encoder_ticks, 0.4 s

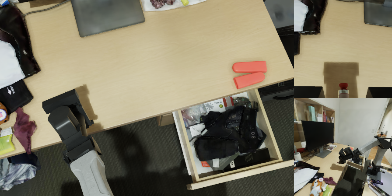R joints 28 94 49 7 10 3, 381 175 85, 77 22 -60, 32 -95 6, 14. Camera 144 -25 999, 28 -2 -96, -7 -100 0
2371,3118,2608,2126,2162,2085,14

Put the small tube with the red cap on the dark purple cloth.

2540,3138,2596,2154,2273,2200,0
